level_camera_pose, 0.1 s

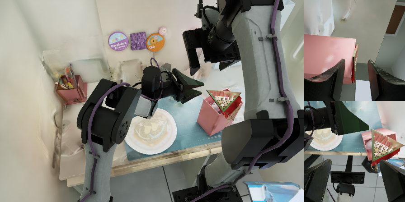R 155 400 436, -12 88 45, 97 1 24, 87. L 165 548 490, 93 5 37, 3 -100 6, 41. Camera 702, -1 79 62, 100 1 0
R539600359488588545597501524087 L541637372593505537503400506041

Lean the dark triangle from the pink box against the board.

L546638373594498535496400505040
